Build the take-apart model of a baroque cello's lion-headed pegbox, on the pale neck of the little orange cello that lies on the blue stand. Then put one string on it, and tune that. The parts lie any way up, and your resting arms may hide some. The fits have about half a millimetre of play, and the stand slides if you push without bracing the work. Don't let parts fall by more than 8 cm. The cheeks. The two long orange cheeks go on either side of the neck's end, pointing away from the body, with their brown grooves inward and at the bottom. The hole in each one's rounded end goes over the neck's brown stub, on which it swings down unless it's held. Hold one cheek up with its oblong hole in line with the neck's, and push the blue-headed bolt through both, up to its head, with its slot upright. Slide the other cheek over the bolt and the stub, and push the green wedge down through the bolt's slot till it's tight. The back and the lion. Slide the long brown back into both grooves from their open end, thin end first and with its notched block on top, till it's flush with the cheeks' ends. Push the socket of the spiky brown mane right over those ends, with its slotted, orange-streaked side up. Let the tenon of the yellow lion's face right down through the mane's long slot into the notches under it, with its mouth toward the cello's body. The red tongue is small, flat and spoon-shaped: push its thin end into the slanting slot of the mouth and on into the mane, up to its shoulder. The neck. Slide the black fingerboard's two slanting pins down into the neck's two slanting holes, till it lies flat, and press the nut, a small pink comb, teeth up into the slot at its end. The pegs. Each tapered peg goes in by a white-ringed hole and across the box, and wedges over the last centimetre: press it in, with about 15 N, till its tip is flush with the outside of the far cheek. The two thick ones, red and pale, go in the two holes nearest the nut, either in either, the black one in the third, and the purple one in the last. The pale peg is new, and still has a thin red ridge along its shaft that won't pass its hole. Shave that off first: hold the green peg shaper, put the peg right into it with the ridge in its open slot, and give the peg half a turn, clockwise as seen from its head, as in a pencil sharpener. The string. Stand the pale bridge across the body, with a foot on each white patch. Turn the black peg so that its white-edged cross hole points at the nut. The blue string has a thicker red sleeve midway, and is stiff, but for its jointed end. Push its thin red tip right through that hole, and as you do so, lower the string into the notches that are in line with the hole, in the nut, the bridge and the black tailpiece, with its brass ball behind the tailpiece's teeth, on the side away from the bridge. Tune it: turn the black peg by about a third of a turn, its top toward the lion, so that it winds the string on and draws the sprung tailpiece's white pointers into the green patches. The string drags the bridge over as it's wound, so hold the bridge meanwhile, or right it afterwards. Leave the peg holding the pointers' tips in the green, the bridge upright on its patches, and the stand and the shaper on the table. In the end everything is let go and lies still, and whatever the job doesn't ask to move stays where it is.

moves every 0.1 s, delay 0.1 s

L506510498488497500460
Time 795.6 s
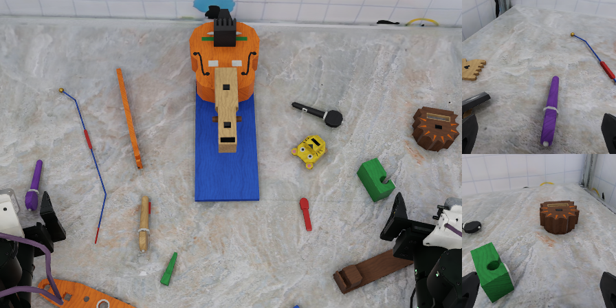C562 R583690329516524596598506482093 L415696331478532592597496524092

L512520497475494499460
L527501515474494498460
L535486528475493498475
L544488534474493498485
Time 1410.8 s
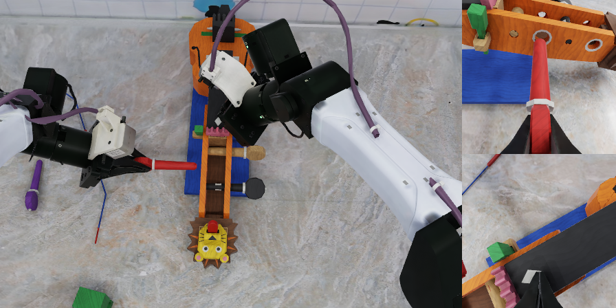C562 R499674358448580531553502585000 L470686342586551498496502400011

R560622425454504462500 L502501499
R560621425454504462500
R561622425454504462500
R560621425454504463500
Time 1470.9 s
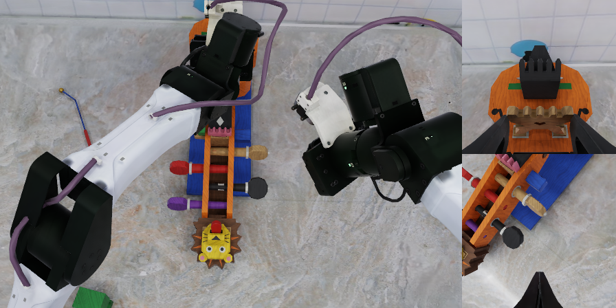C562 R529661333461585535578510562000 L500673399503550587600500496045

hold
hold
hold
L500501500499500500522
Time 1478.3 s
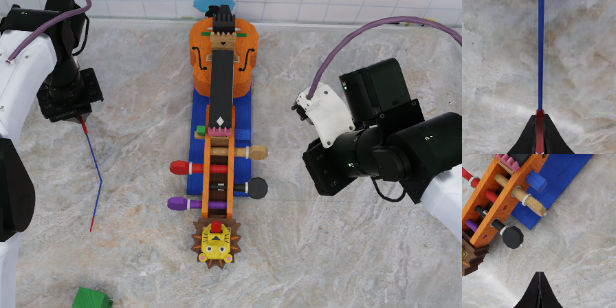C562 R529661333461585535578510562000 L434700372500600503593499537005

L500493494
L500493497
L500493500
L500493502
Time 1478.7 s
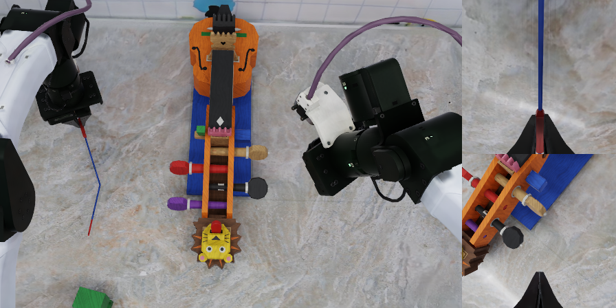C562 R529661333461585535578510562000 L434700371499600501593500537005

L500494502
L500496501
L500497501
L499497501
L499497501
L499497501
L499497501
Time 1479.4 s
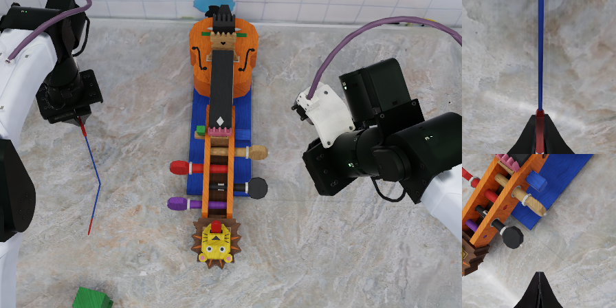C562 R529661333461585535578510562000 L435699371499600501593500537005

hold
hold
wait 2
R491488504499513505523 L518491496500498489495
R481476507497525511523 L537481492500497479495
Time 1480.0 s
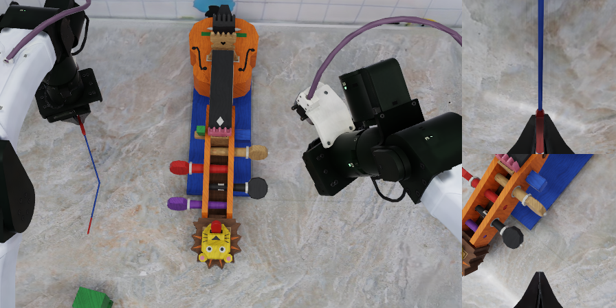C562 R529661333461585536579511560006 L435698371499600502593500537005

R466456512499535517516 L557464488501497468495
R452439516501539522500 L571452483502497460495
R452438515502536521500 L577447480501497457495
R458446513502533519500 L579447481501497456495
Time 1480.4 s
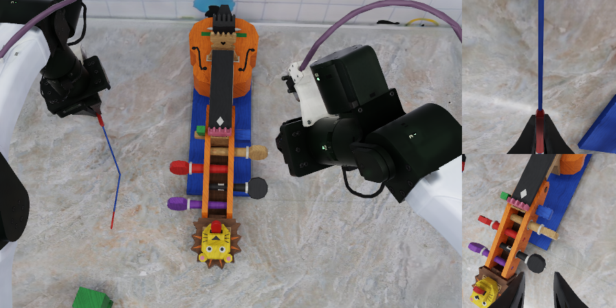C562 R514644338460576551591527532022 L452681366532594508586468539005

R470462508500525514500 L578448487502497455495
R477473504499518510500 L578449490502498454495
R488484501499510505500 L577445494504498454495
R494491499500505502500 L577440496505498454495
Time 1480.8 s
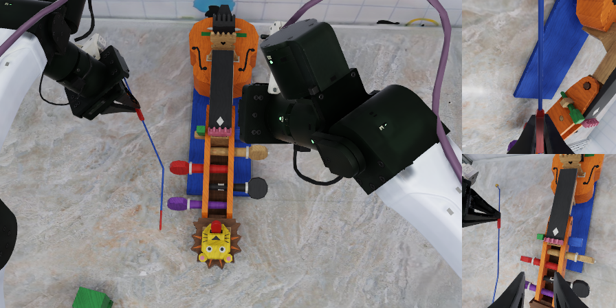C562 R506636341461571558592536518022 L470668361560579510570442541005

R498496498 L574437495506499455495
R498496497 L571435494507500456495
R498496497 L561443493506501461495
R497496497 L552450493506502466495
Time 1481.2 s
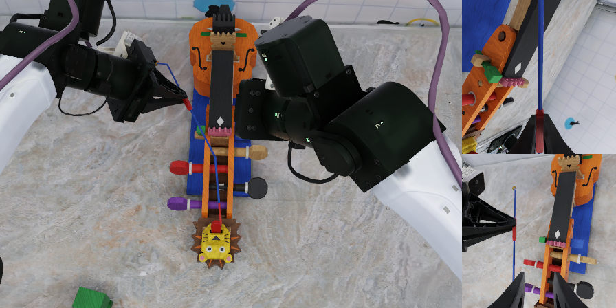C562 R507636341462571558592536517022 L491652355585551516541419542005

R497496497 L538466494504503475495
R497496498 L528479494503504482495
R499497499 L517487497503504487495
L511491499503504491495
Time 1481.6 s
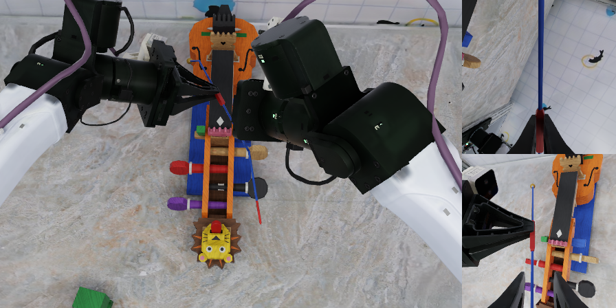C562 R506635340462571559592536517022 L498648353590540517530414542005

L508491500504504492495
L507491500504504493495
L506493499504505494495
L506494498504505494495
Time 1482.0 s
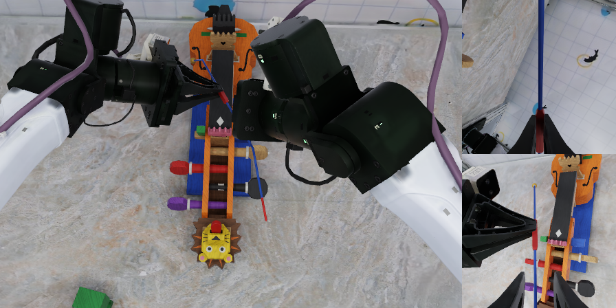C562 R506635340462572559592536516022 L499647353591537517527414542005

L505495499503504495495
L504496500503503497495
L503496501502502498495
L502498501
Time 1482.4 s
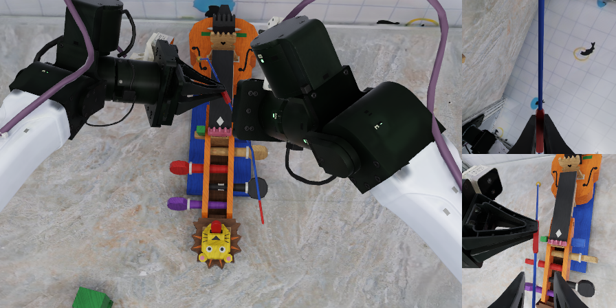C562 R506635340462571559592536516022 L500646352593533515525412540005

hold
L500501502
L500502502
L500502502
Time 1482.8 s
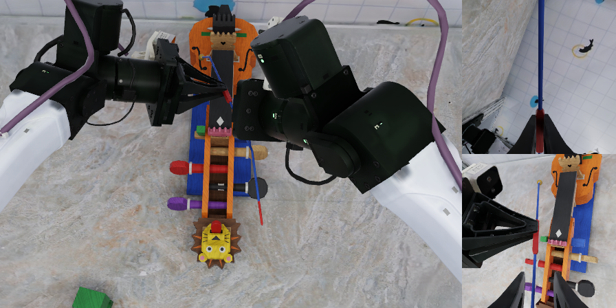C562 R506635340462571559592536516022 L500645352594532514525411539005

L500502502
L500502502
L500502502
L500502502
L500502502
L500502502
L500502501
L500502501
L500503501
L500503501
L500503501
L500504501
R493504508500501500500 L500504501
R487508517501502500500 L500503501
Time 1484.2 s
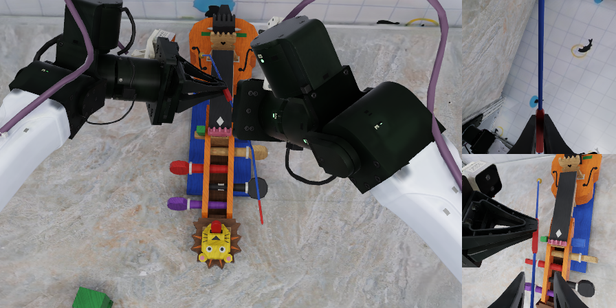C562 R506635340462571559592536516022 L500645353594532514525411538005

R486514521 L499503500
R488518521
R492513517501502501500
R494510514
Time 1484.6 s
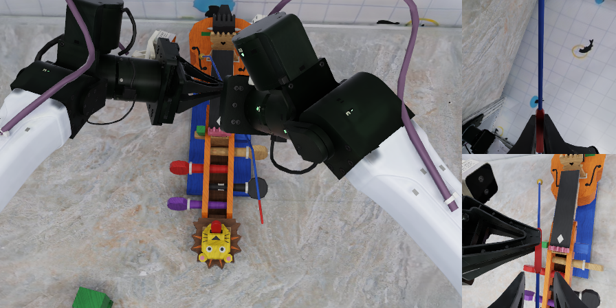C562 R502640345464573558593534515022 L500645353594532514525411539005

R496507510
R497506508
R499508506
R500509506
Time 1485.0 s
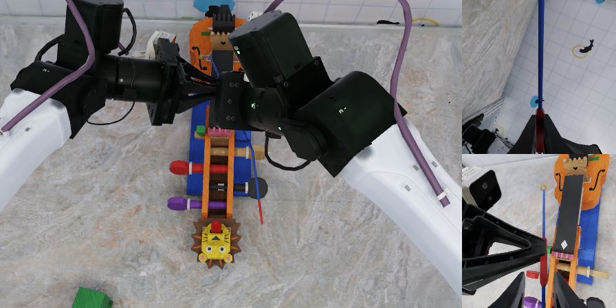C562 R501639346462571559592535516022 L500645353593533514525411539005

R500509505
R500510505
R500508504
R500505503
